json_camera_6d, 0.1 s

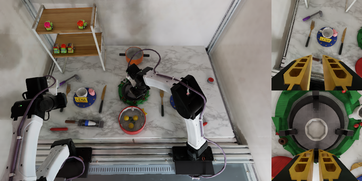R 14 22 924, -11 37 92, 82 -49 30, 8. L -359 43 722, -11 -5 99, 98 -16 10, 21. Camera 850, 1 -50 -86
{"right": {"position": [0.014, 0.022, 0.924], "rotation": [-0.558, -0.791, 0.251, 0.822, -0.486, 0.297], "gripper": 0.008}, "left": {"position": [-0.359, 0.043, 0.722], "rotation": [-0.152, -0.986, -0.069, 0.982, -0.159, 0.103], "gripper": 0.021}}

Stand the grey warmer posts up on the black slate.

{"right": {"position": [0.013, 0.022, 0.926], "rotation": [-0.556, -0.794, 0.246, 0.824, -0.485, 0.294], "gripper": 0.002}, "left": {"position": [-0.359, 0.043, 0.722], "rotation": [-0.152, -0.986, -0.069, 0.982, -0.159, 0.103], "gripper": 0.022}}
